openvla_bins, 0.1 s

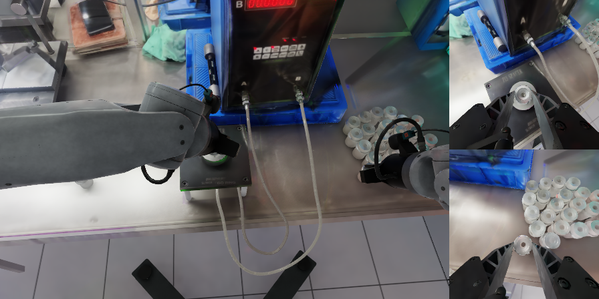R 328 44 723, -9 2 100, 98 -17 9, 30. L -24 -13 666, 20 5 98, 91 36 -20, 30. Camera 715, 0 -49 -87

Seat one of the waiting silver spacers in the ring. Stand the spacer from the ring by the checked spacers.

128 126 126 128 128 128 37 128 127 127 128 128 128 37
